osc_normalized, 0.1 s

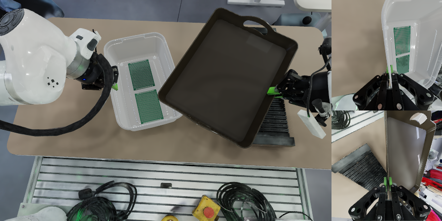R 423 -290 196, 26 48 -84, 40 74 55, 7. L 458 192 107, 10 -33 -94, 28 -90 35, 7. Camera 154 4 741, 34 1 -94, 6 -100 0

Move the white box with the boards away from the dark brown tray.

[0.000, 0.000, 0.000, 0.000, 0.000, 0.000, 1.00, 0.029, -0.080, 0.000, 0.000, 0.000, 0.000, 1.00]
